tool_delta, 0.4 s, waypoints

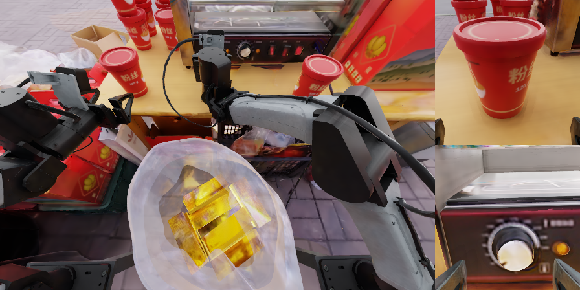R -16 265 484, -2 -1 100, 100 1 2, 65. L -281 272 306, 17 16 97, 99 -1 -17, 98. Camera 344, 1 87 49, 100 -1 0

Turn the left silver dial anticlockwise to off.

R489505528500498517501 L500500500500500500501
